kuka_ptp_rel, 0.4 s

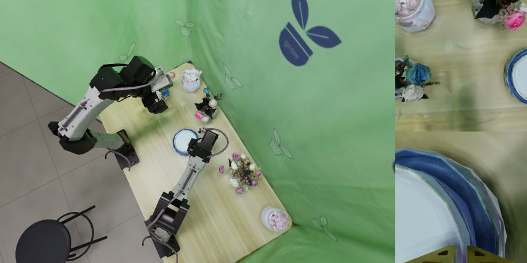R joints 35 116 84 -42 -19 -1, 326 68 52, 1 42 -91, 63 -71 -32, 5. L joints 12 77 97 -83 6 12, 276 272 304, 47 0 -88, -2 -100 -2, 94. Camera 251 -92 1035, 11 21 -97, 88 -47 0

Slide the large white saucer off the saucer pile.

R: PTP_REL {A1 0.11, A2 -4.54, A3 0.61, A4 -5.58, A5 -0.51, A6 -0.17}
R: GRIP(0.0)
